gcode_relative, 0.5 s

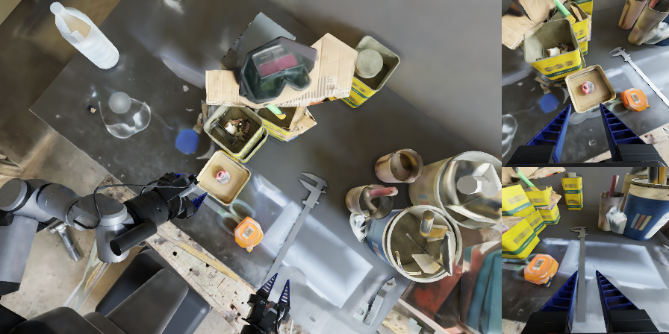R 424 -284 107, 88 12 -45, 14 -99 0, 36. L 500 66 186, 65 -23 -72, -34 -94 -1, 57. Camera 560 -61 1133, 7 5 -100, 60 -80 1

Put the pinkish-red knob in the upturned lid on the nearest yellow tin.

T1 G91 G1 X0.0 Y0.0 Z0.0 A0.0 B0.0 C0.0 S37.1
T2 G91 G1 X0.5 Y-0.2 Z0.8 A0.0 B0.0 C0.0 S58.2
